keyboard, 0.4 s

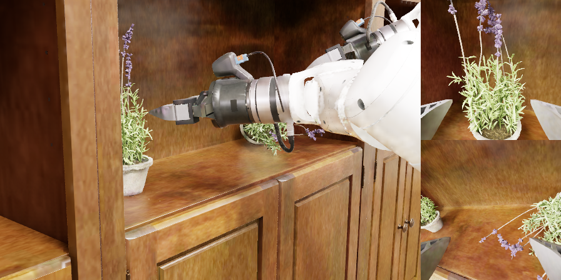R 230 95 1188, -90 42 10, 27 37 89, 87. L -73 126 905, -94 12 33, 33 -1 94, 85. Camera 284, 0 19 98, 100 0 0

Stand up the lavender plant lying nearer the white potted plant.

R> d6 w3 k3 e2 L> d1 f1
